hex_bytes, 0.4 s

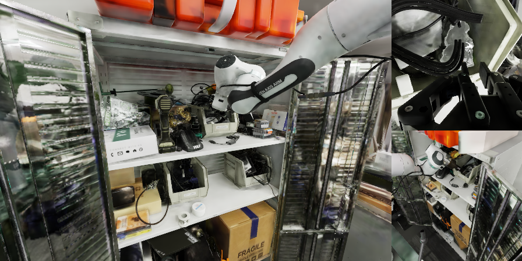R 170 101 824, 21 64 74, 95 -31 1, 23. Camera 545, 0 21 98, 100 0 0

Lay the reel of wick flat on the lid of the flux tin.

67C9D07AC71A8AA9455DD
